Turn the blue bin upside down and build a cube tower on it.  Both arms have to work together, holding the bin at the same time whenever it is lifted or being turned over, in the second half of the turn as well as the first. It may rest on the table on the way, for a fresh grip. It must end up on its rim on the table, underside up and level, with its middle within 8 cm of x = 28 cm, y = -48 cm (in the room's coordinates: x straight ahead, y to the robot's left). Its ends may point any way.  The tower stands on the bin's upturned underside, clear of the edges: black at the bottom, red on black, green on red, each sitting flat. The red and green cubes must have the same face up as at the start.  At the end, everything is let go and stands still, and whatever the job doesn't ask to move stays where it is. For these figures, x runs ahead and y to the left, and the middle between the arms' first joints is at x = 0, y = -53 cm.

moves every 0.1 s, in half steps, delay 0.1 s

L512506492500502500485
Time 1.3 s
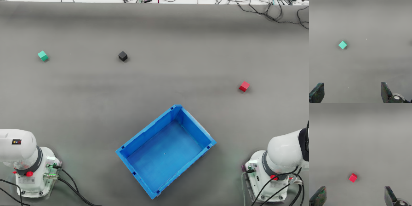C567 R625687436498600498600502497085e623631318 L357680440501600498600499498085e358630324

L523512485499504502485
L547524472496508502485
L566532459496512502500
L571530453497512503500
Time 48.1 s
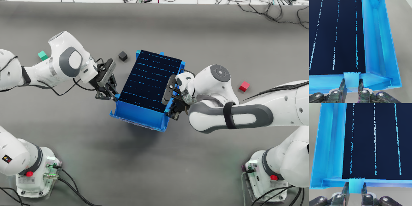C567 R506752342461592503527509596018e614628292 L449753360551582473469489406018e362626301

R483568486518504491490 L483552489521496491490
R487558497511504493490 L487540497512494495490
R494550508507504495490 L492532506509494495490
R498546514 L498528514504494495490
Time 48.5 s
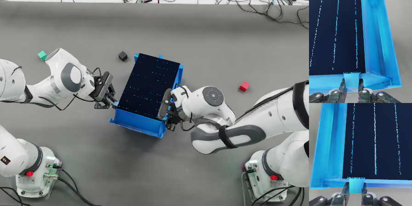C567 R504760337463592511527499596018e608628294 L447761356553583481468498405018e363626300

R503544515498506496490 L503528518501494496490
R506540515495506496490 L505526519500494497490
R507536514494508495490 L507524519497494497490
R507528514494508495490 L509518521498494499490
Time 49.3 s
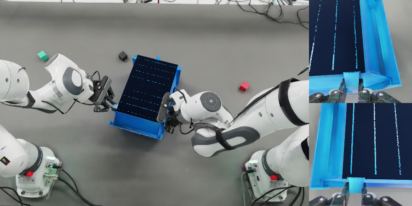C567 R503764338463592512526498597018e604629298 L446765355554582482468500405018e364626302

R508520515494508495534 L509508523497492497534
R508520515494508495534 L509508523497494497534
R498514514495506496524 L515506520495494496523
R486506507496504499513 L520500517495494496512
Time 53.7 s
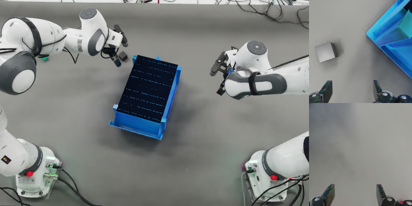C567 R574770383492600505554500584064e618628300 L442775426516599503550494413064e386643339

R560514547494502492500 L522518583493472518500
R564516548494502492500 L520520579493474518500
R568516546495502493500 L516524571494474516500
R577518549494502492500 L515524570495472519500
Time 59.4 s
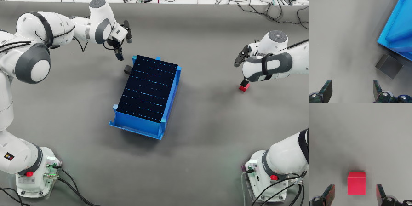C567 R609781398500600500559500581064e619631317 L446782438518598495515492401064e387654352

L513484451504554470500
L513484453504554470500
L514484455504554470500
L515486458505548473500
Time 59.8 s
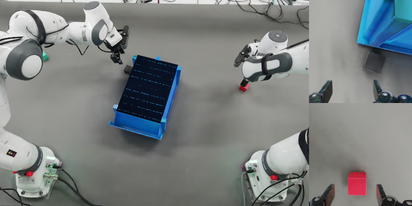C567 R608781398500600500559500581064e619631317 L448782433526596489487493401064e383652353

L516486459503542474500
L515486460504536477500
L513484469501524480500
L513486472501520483500
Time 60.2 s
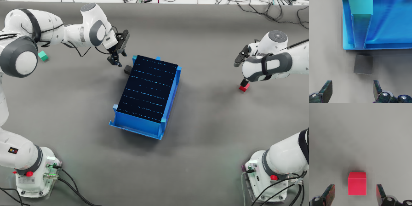C567 R608781398500600500559500581064e619631317 L449783429531594486468496405064e380652354

L513488472500518484500
L516490472500518484500
L515492473499514486500
L514492477499510486500
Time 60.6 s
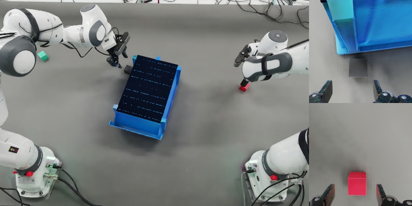C567 R608781398500600500559500581064e619631317 L450783427532593483460497408064e379652354

L511492483500506487500
L512492486499502489500
L510492488499502489500
L509492489499502489500
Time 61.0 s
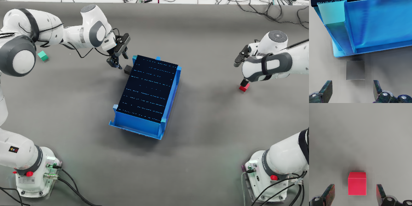C567 R608781398500600500559500581064e619631317 L450783426532593483458497409064e379652354

L509492489499502489500
L509492489499500489500
L509492489499500489500
L509492489499500489500
L509490489499502489500
L511490491499502489500
L508492491501502490500
L506492492501500493500
L506492492501500493500
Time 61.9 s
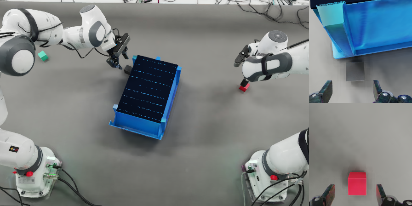C567 R608781398500600500559500581064e619631317 L451783426534592482458498409064e378652355

L506492492501500493500
L507492495501500493500
L507492495501500493500
L505492494501500493500
L505492494501500493500
L505492494501500493500
L507492495501500493500
L507492495501500493500
L504492495
L503494497
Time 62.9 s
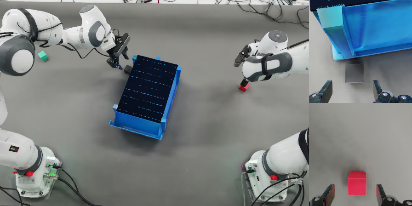C567 R608781398500600500559500581064e619631317 L451783425535592481458498409064e378652355

L503494497
L503494497
R503506500 L508500496
R506514500 L511506496
R508532499500502500500 L519526495
R513552500 L527542496
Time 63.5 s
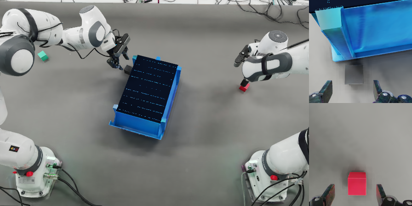C567 R608781398500600500559500581064e619631318 L452783425535592481458498409064e378652355

R513568497 L534558497
R514578496498502499500 L537568497
R511568496 L534560500
R510554498 L530546504
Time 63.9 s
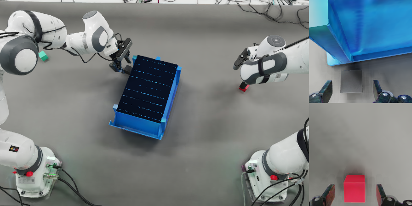C567 R610790397500600500560500580064e617634324 L455791422536591481458498409064e379656357

R507532501 L525526511
R503516505 L520512514
R502504507502502501460 L514504514504498498460
R502500507502502501460 L513500513504500498460
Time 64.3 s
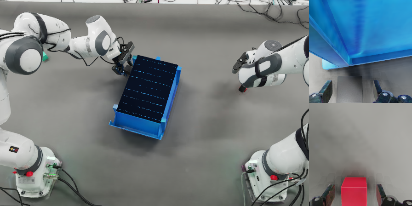C567 R610794397501600500560500580063e616636329 L456794422536591481458498409063e381658359

R502502507502500501460 L512502510504500498460
R502502504500500500460 L512502510501500498460
R502502504500500500465 L514502509501500498465
R502502504500500500465 L514502509501500498465
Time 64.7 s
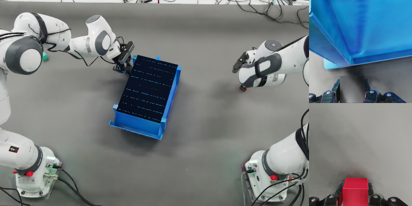C567 R610794397501600500560500580035e616636329 L456794422536591481458498409036e381658359

R502502504500500500465 L512502507501500498465
R502502504 L512502507
R502502504 L512502507
R502502504 L512502507
L512502507
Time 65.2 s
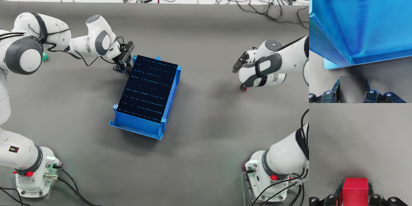C567 R611794397500600500561499580035e616636329 L456794422536591481458498409036e381658359

R492490501 L507488511501496498490
R484478500500502500490 L500476513501492498490
R462446502500504500490 L486440517501482498490
R443416502498510499490 L471406520502472501490
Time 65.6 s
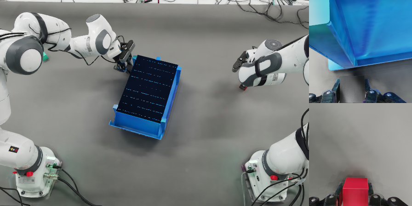C567 R609793399500600501560499580035e616635328 L458792424538591483460499408036e380657358

R419382500498514499490 L458366522500462503490
R403356497500516500490 L448338519499456504490
R398342491501518498490 L451324509499454504490
R432378485501514498490 L458370491496466505490
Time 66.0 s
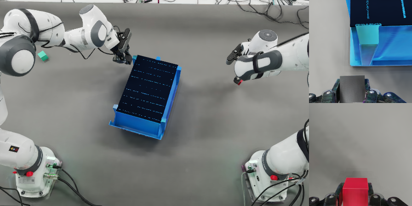C567 R596779402499600500565501576035e616632320 L456774431542591491478501403036e378650352

R438382484500516497490 L466374487496464505490
R438384484500516497490 L484378482496462505490
R427372488500518497490 L501368483495456503490
R414358491501516496490 L531366466496454505490
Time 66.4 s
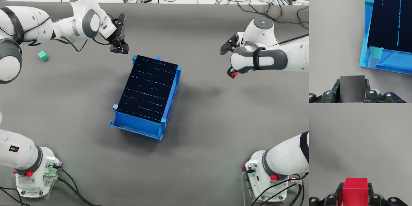C567 R587766402499600500570501572035e617629311 L455757433542590498492501400036e375642343

R410350490501516496490 L551370449496452505490
R421364489501512496490 L555406431498458506490
R432380488501508496490 L547440425498462509490
R442398488500506497490 L535466427501466508490
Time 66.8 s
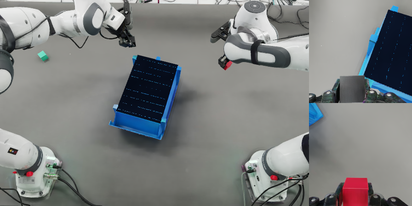C567 R572745403499600500573500568035e617628304 L468738425544590505515497401036e376636332

R461426488500506497490 L514486449502472510490
R463436488500506497490 L508496447504474508490
R459438487500506497490 L509502440504472508490
R452434486500506497490 L515504426504470508490
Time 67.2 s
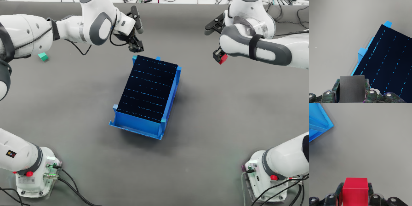C567 R565736404499600501573500568035e616628302 L475737417542590509527497404036e378633327

R460442485500506497490 L510500435504474508490
R468454486500506497490 L508504428505474507490
R476466488498506499490 L502508426505474507490
R479470488497506497490 L503514419505470507490
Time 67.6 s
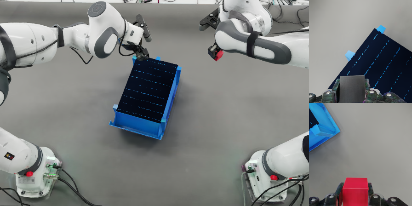C567 R559730403499600501573500568035e616628302 L481738407539591513539497408036e379632323

R483476489497506497490 L497512429505476504490
R486482488497506497490 L495516428505476504490
R491488489498506499490 L491522427505474504490
R493492489497506497490 L490528421505470504490
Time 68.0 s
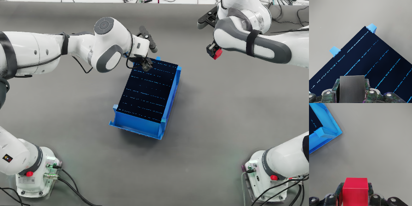C567 R558728403500600501573500568035e616628302 L484743396537591517549497413036e380632319

R493494489497506497490 L488520433506476502490
R495494491497506497490 L486522439506478502490
R495494491498506499490 L481522451506480502490
R495494491498506499490 L479522459504480501490
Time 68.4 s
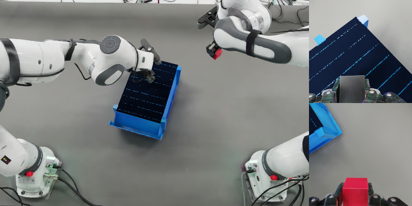C567 R558728403500600501573500568035e616628302 L486748386534592521558497419036e381631317

R495494491498506499490 L480520465504484501490
R495494491498506499490 L479510475504488501490
R495494491498506499490 L480510483504490501490
R495494491 L482510490504492501490
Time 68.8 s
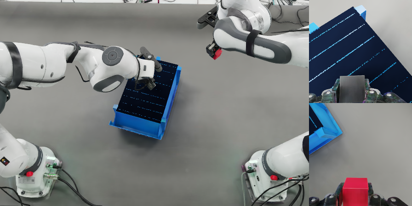C567 R558728403500600501574500567035e616628301 L486752381532592523563497422036e381631317

R498494493 L482512493506492500490
R503494497 L484514494506494500490
R506496500 L487514494504494501490
R506496500 L488516495
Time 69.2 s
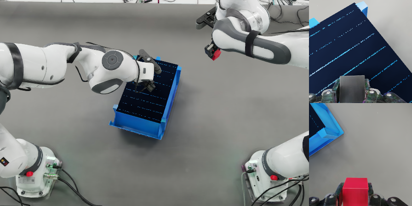C567 R557727402500600500575500566035e616628301 L485753381531592525565498424036e381631317

R506496500 L491518498
R503496500 L493514499
L493512499
L493508499
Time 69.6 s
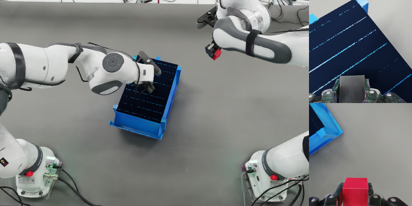C567 R557727402500600500575500566035e616628302 L485755380531592525565498424036e382632317

L493504499
L492502501
L492502501
L493500499
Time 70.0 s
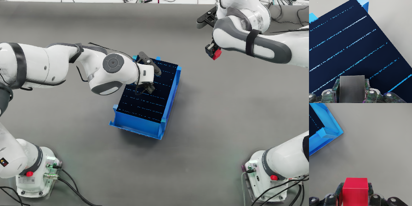C567 R557727402500600500575500566035e616628302 L484756380531592525566499425035e382632317

L493500499
L494500498
L493500499
L493500499
L493500499
L493500499
L493500499
L494500498
